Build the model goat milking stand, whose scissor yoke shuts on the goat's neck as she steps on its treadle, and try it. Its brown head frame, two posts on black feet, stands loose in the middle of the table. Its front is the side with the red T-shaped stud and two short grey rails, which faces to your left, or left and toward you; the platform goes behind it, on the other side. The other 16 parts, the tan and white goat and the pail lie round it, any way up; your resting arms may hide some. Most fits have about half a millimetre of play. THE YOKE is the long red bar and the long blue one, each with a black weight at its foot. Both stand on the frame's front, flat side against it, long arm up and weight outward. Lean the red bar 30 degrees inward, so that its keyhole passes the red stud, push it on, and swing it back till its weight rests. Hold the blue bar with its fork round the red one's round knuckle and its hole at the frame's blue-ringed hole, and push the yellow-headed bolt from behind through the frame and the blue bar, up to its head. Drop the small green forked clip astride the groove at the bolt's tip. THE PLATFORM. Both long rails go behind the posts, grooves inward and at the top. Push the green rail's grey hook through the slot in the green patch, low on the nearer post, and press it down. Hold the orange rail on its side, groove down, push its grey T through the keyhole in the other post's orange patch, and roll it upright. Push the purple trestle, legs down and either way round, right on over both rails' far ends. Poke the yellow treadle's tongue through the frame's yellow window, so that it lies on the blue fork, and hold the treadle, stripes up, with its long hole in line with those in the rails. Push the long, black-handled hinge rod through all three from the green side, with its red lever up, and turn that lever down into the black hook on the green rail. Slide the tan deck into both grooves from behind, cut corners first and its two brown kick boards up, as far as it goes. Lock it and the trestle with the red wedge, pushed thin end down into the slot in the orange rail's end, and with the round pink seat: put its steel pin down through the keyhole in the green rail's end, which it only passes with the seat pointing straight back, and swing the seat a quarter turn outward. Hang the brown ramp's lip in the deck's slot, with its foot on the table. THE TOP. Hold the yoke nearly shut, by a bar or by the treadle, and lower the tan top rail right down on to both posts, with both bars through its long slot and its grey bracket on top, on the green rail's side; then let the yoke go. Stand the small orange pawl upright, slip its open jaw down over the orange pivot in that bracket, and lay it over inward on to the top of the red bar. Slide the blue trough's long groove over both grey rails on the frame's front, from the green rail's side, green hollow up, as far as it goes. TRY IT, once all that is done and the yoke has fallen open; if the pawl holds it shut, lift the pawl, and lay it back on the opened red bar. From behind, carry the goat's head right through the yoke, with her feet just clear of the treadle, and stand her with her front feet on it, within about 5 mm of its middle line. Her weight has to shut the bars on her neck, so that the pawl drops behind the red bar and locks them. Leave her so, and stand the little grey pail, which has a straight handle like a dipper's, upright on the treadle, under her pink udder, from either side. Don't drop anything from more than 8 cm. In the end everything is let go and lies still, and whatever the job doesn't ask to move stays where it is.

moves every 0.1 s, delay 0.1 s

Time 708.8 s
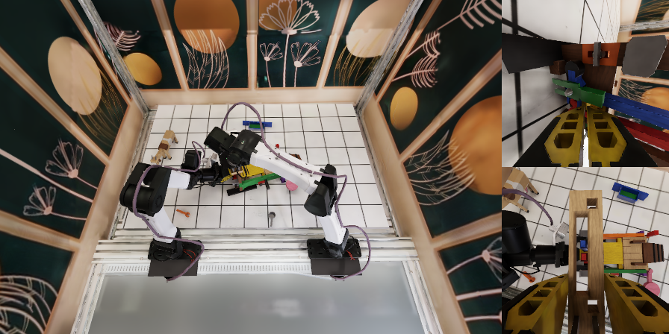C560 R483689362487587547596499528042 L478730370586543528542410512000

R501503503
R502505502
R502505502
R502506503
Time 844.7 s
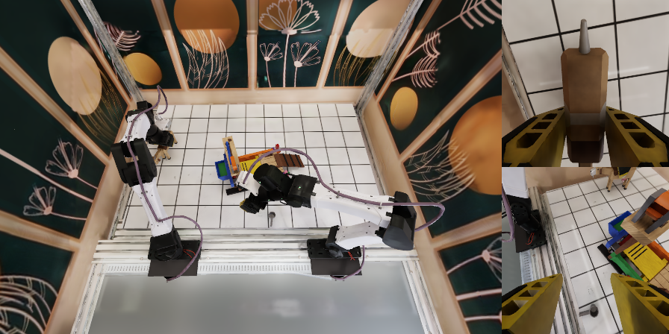C560 R492697331436573525535499593062 L397726409507597523598497482040

L499475504504500501490
L500482502503500500490
L500484502503500500490
L499483504504500501490
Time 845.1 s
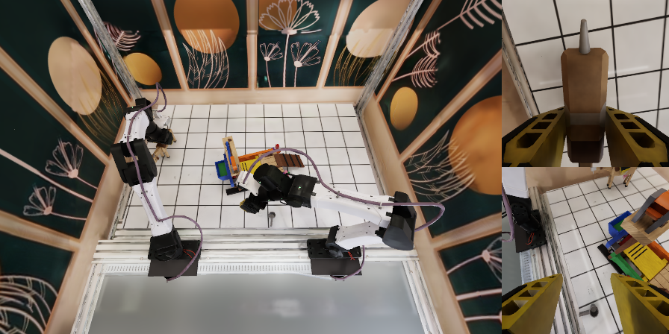C560 R492697331436573525535499593062 L396724409507597522598497482040

L499483505505500501490
L499485505504500501490
L499487504504500501490
L500488503503500500490
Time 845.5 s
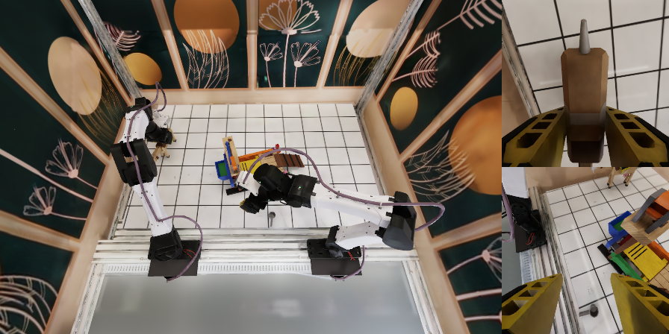C560 R492697331436573525535499593062 L396722410506597523598498482040

L500491501
L500491501
L500492501
L500493501
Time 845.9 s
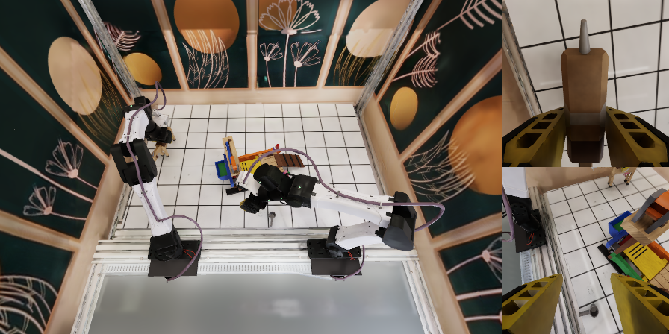C560 R492697331436573525535499593062 L396722410506597523598498482040

L500493500
L500495500
L501495500
L501497500
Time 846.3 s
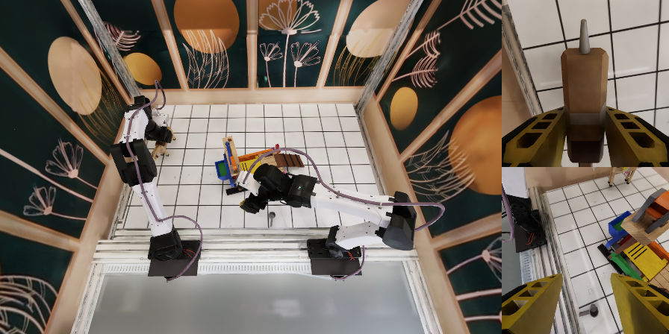C560 R492697331436573525535499593062 L396721411506597524598498482040

hold
hold
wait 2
L508490491497507500490
L515480482494513500490
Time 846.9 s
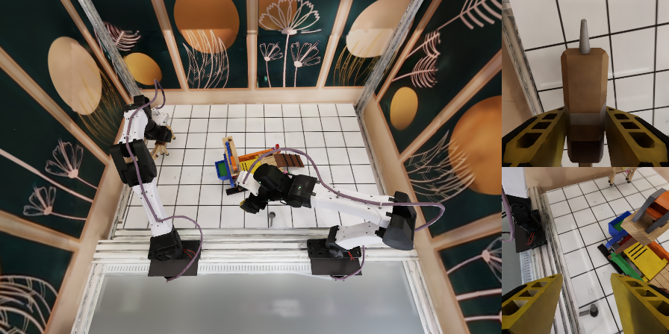C560 R492697331436573525535499593062 L396720411506597525598498482040

L530465472495526501490
L545456465496536502490
L556457456498544502490
L559465450497546501490
